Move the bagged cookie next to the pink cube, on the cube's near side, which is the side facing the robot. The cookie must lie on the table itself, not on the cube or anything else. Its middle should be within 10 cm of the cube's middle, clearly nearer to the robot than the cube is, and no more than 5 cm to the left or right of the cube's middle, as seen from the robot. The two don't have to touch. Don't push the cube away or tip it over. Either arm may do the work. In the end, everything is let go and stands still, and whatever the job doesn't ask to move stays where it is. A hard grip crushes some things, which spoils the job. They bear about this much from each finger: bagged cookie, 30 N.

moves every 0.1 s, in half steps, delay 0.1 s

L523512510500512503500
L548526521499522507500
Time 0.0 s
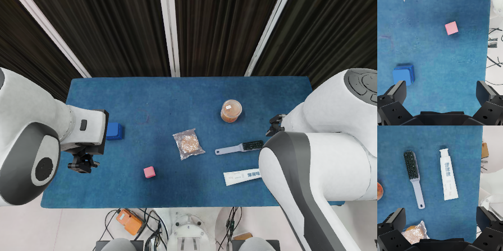C569 R556642281499600498502498400085e561556164 L436638283503600504500504400085e435557162

L570538529499532510500
L583554535498538511500
L575558533497536513500
L570564535495536512500
L568564535497538513500
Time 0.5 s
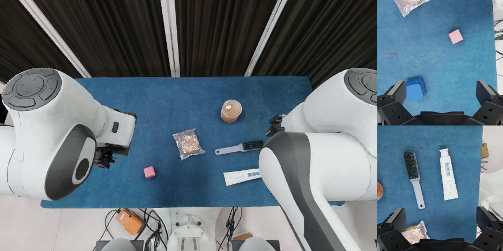C569 R556642281499600498502498400085e561556164 L450643287498600506481505402085e434554168

L561558534498536511500
L564558537498538511500
L567558539499540513500
L562554538498536511500
L567556539499538513500
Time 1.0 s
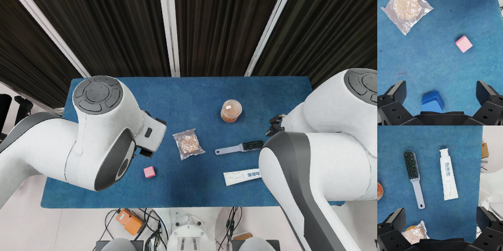C569 R556642281499600498502498400085e561556164 L462652292494599508460505409085e435551178

L570560542499538513500
L564558539499536513500
L567564539499538510500
L568568541499540510500
L562566538499536510500
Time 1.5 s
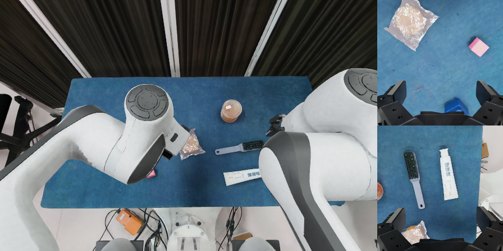C569 R556642281499600498502498400085e561556164 L474661297490599512441504420085e438549190

L565572538499536510500
L568576538502538510500
L562572535501536508500
L562580533502536507500
L562584533502538507500
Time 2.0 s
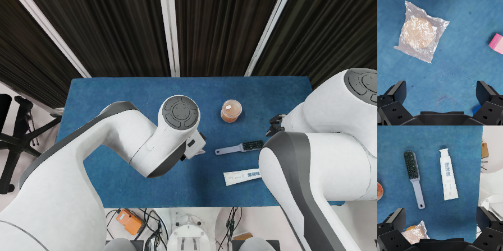C569 R556642281499600498502498400085e561556164 L485672302488598518424502435085e443549204

L556580530502534507500
L554588526503534505500
L550590525505532507500
L544582520505526504500
L538578514503522503500
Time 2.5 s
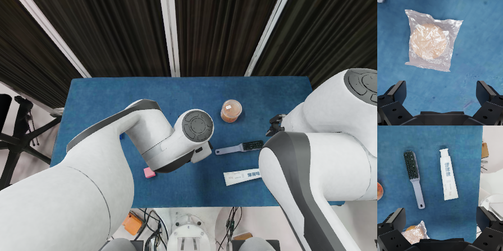C569 R556642281499600498502498400085e561556164 L492684306488596525411501454085e446551218

L531568513503518503500
L522560514503516503500
L518552513503514503500
L515540510502508501500
L513536509500506500500
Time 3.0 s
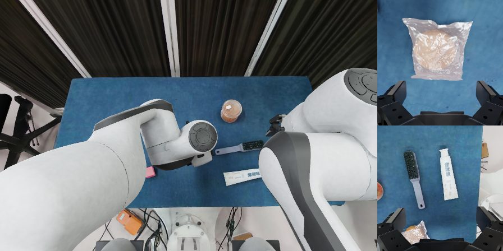C569 R556642281499600498502498400085e561556164 L495692307488595528407500463085e448554227

L512534508
L512534508
L510536506500502497500
L512538505
L510538504498502499500
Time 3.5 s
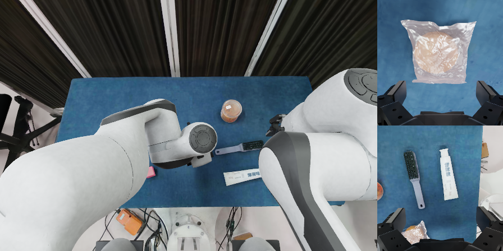C569 R556642281499600498502498400085e561556164 L496696308489595529406500466085e449556230

L509532505
L509526505
L510520506
L509518505
L509516505
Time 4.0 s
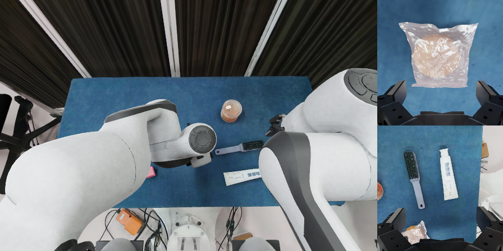C569 R556642281499600498502498400085e561556164 L496698308489595529406499466085e449557232

L507516504
L507518504
L507518504
L507518504
L507518504
L507518504
L507516504
L506512502
L503506503
L502502501
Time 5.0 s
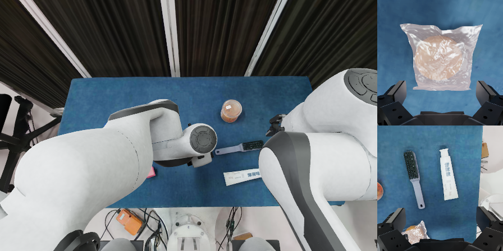C569 R556642281499600498502498400085e561556164 L497700308489595528406500466085e450558234

hold
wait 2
L501508498
L501520496
L501530493
L501536493500498500500
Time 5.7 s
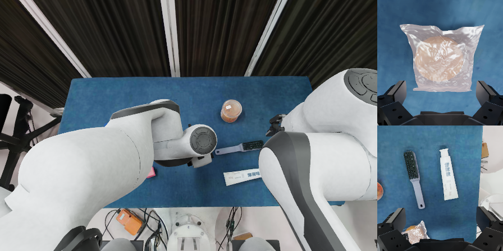C569 R556642281499600498502498400085e561556164 L497702308489595529406500466085e451559235

L501536496
L502532501
L503528503
L503524505
L503524505
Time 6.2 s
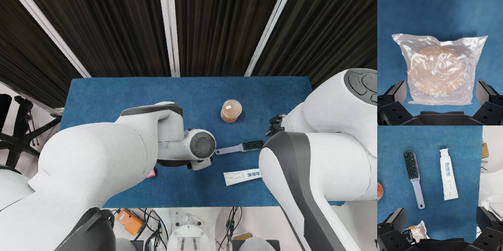C569 R556642281499600498502498400085e561556164 L497707307489595529406500466085e452561239

L505524504
L503522503
L503522503
L503518503
L503516503
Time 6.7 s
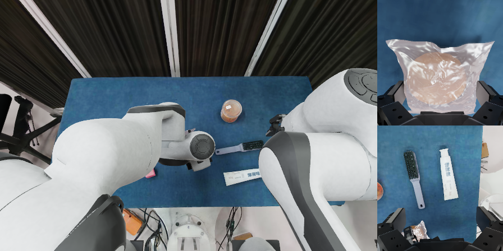C569 R556642281499600498502498400085e561556164 L497712307489595529406499466085e454564242

L503516505
L503514505
L505508504501500498494
L505504504501500498494
L503500503501500498494
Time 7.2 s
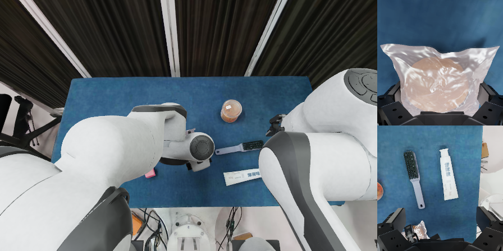C569 R556642281499600498502498400085e561556164 L497715307489595529406500466079e455565244

hold
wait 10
L500482500
L500464500
L494440489500492500500
L484416476500482500500
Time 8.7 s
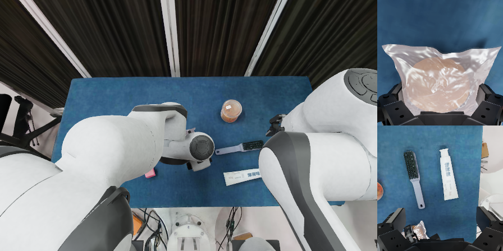C569 R556642281499600498502498400085e561556164 L498714308490595529407501464078e454564242

L466404454499472502500
L444402433499462504500
L427412413498456506500
L418424402498452506500
L416436395498450506500
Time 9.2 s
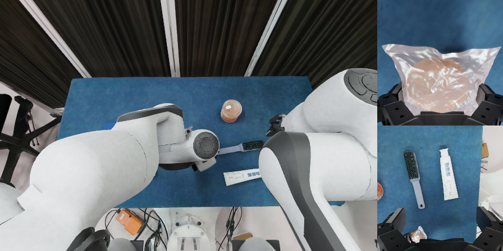C569 R556642281499600498502498400085e561556164 L495701302485595526417502444078e451557231

L416446392498448506500
L416454392497448503500
L419458392497446503500
L419464392499446504500
L419468392499446504500
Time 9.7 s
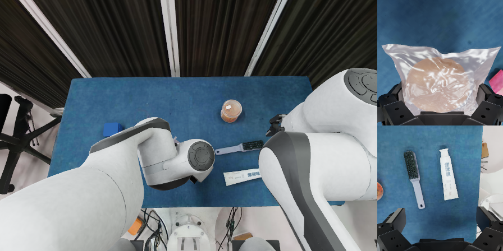C569 R556642281499600498502498400085e561556164 L484696288477596519439501421078e447551217

L421472389499448504500
L423474388500448503500
L423478388500448503500
L423482391500450503500
L437484414500462503500
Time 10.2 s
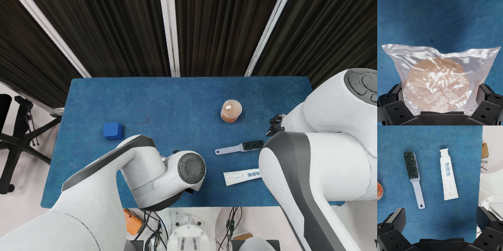C569 R556642281499600498502498400085e561556164 L474694273472596510468500405078e443549204

L442488420499466504500
L448492426497468503500
L453494430497470503500
L457496434497474503500
L462498440496478505500
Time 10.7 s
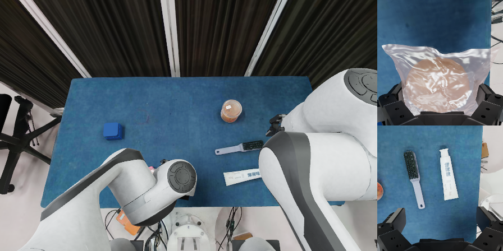C569 R556642281499600498502498400085e561556164 L467694264470595504486500401078e440548197

L465498446496482505500
L468500451493484505500
L470500453493484505500
L471502454493484505500
L473504455493484505500
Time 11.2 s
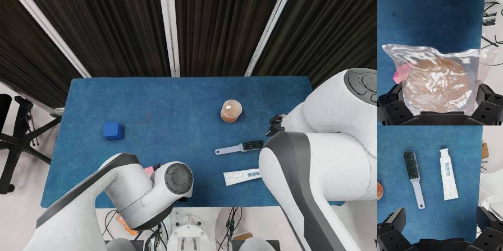C569 R556642281499600498502498400085e561556164 L465695260468595500494498400078e440548196

L474504456495486503500
L477502462495490503500
L480500465493492502500
L481500467494494500500
L482498469496494502500
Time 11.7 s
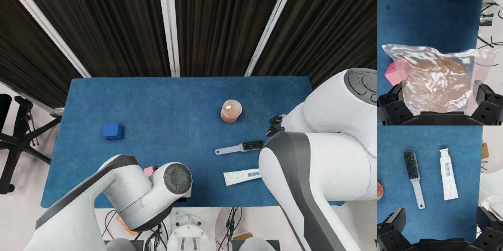C569 R556642281499600498502498400085e561556164 L464696258467595498499497400078e440548196

L482498469496496502500
L484498470496496502500
L484498470496496502500
L484498470496496502500
L484498470496496502500
L484498470496496502500
L483498474
L486494483
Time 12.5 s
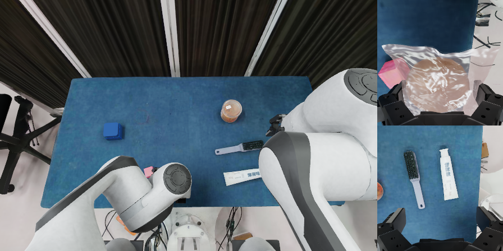C569 R556642281499600498502498400085e561556164 L463697255467594495501495400078e440548195

L490492494
L493492499
L496492502
L497494500
L496494499
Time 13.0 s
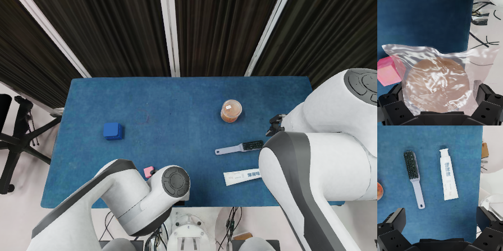C569 R556642281499600498502498400085e561556164 L462696255467594495501495400078e439548193

L496496499
L496496499
L497494500
L497494500
L497494500
L497494500
L497494500
L497496500
L496496502
L496498502
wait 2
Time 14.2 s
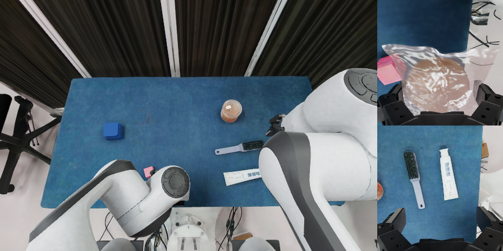C569 R556642281499600498502498400085e561556164 L462695255467594496501496400078e439548192

hold
hold
L493518502
L492534503
L493546505
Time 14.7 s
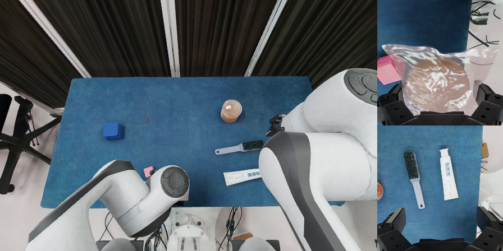C569 R556642281499600498502498400085e561556164 L461696254467594495501495400078e439548193

L498558506
L502562504
L509562502
L513556501498498499500
L516550503
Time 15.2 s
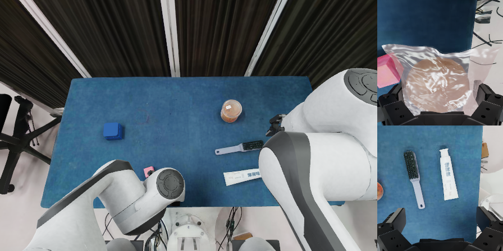C569 R556642281499600498502498400085e561556164 L458702254467594496499496400078e441548198

L517542504501498498500
L516540506
L518538507503498497500
L518540507
L519540506
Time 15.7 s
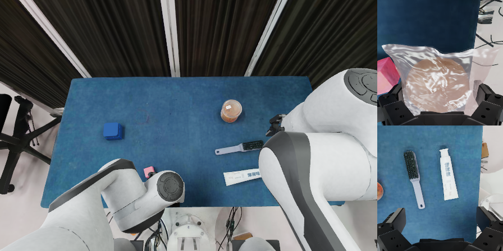C569 R556642281499600498502498400085e561556164 L458705255467594498499498400078e443549204

L519542503501496496500
L519542503
L519542503
L519542503
L520542504501496496500
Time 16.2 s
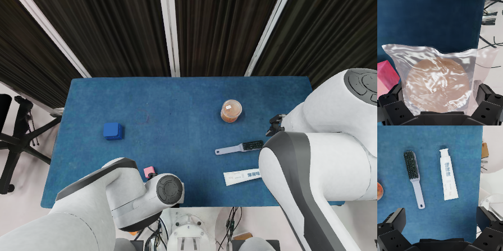C569 R556642281499600498502498400085e561556164 L458708254467594499499499400078e444549209

L520542507
L520542507500496494500
L520538507500496494500
L519534506497496495500
L519530506497496495500
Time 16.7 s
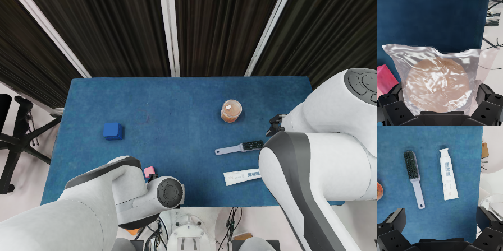C569 R556642281499600498502498400085e561556164 L458711254467595501499501400078e444550213

L519526506497498495500
L518526507
L516526506
L516526506
L516526506
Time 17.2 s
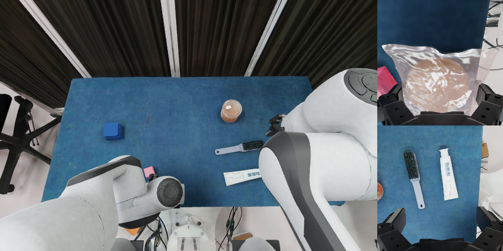C569 R556642281499600498502498400085e561556164 L458711255468595501499501400078e444550214

L517526504
L517526504
L513526501
L511524496
L510524495
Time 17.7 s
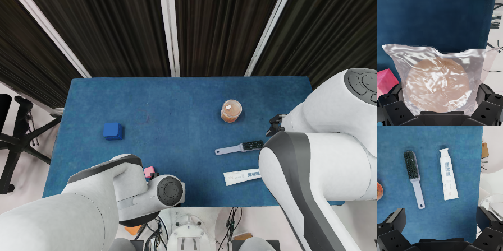C569 R556642281499600498502498400085e561556164 L459711256469595502499501400078e444550215

L510522495
L510522495
L510522495
L510522495
L510522495
L510522495
L508520494
L504518493
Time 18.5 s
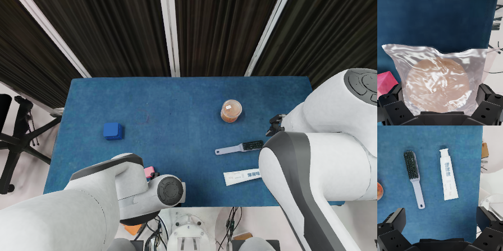C569 R556642281499600498502498400085e561556164 L460713256469595501500501400078e445551217

L502512494
L500506497
hold
hold
hold
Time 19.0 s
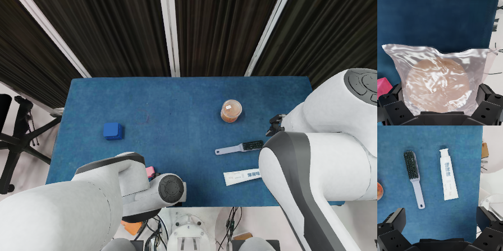C569 R556642282499600498502498400085e561556164 L461714255470595500500500400078e445552220

hold
L498500496502500501507
L498500496502500501507
L498500496500500500506
L498500496
L498500496
L498500496
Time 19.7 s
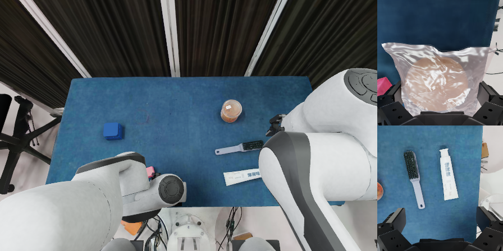C569 R556642282499600498502498400085e561556164 L461714256470595500500500400085e445552220

L498500496
L498500496
L498500496
L498500496
L498494496
L498488496496500502500
L498476496
L498464496495500503500
L497442497495502506500
L494422500496504507500
L496392502501506508500
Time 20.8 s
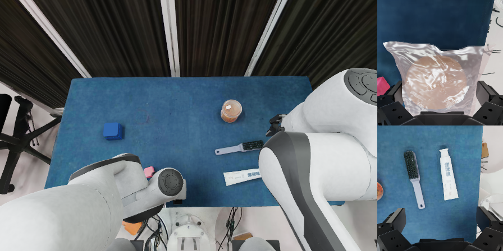C569 R556642282499600498502498400085e561556164 L461711255470595492503493400085e444551214

L496372502502506507500
L498364499507506504500
L500364497510506501500
L498384493510504498500
L499406486510504495500
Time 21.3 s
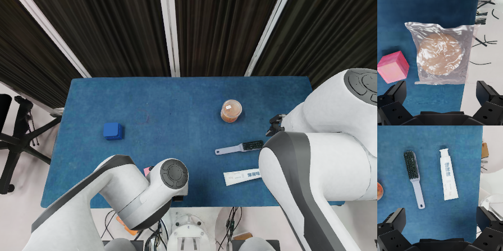C569 R556642282499600498502498400085e561556164 L461691257466594494502495400085e439549192

L499440480507504495500
L498468477
L498484475
L501492474
L504492477
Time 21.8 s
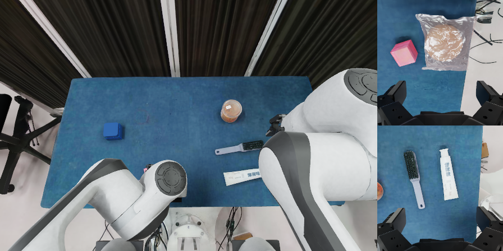C569 R556642282499600498502498400085e561556164 L460685258467594498501499400085e434550180

L504490480
L504490480
L504490480
L504490480
L504490480
L504490480
L503490484
L501488490
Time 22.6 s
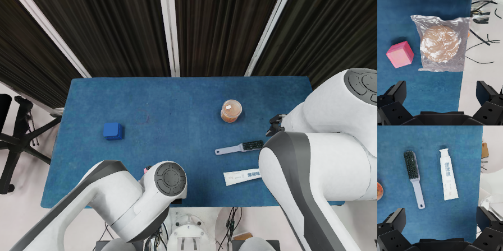C569 R556642282499600498502498400085e561556164 L460685256467594497501497400085e433550179

L500490494
L500494497
L500496497
hold
hold
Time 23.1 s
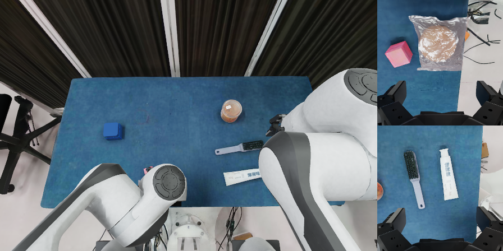C569 R556642282499600498502498400085e561556164 L460684255468595498500498400085e432551177

hold
hold
hold
hold
hold
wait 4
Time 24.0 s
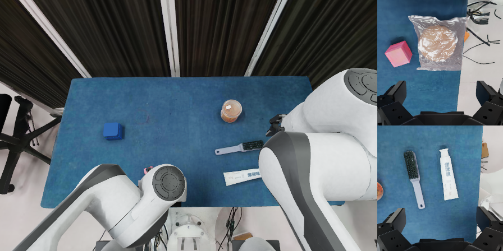C569 R556642282499600498502498400085e561556164 L460684255468595498500498400085e431551176

hold
hold
hold
hold
hold
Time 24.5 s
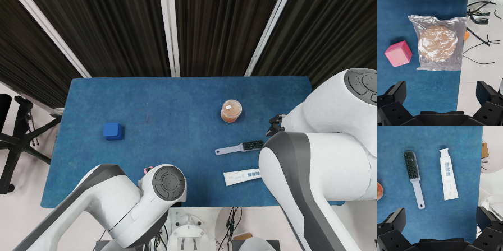C569 R556642282499600498502498400085e561556164 L460684255468595498500498400085e431551176

done
